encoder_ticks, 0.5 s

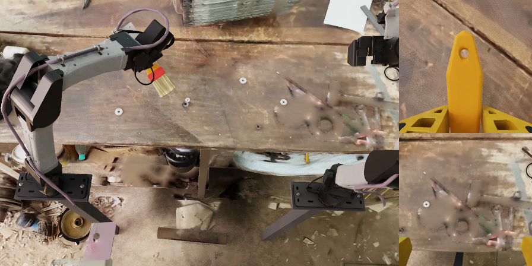R joints -12 76 98 -83 -6 -12, 275 -440 312, 48 1 -88, 3 -100 0, 94. L joints -43 110 84 -39 -33 -74, 393 166 123, 63 17 -75, 54 -80 27, 24. Camera -253 -15 1011, 40 0 -92, 3 -100 2
1915,2918,3159,1100,1982,1913,94,1563,3298,3002,1607,1673,1205,24

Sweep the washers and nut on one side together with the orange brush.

1915,2918,3159,1100,1982,1913,94,1598,3093,2708,1947,1761,1557,0
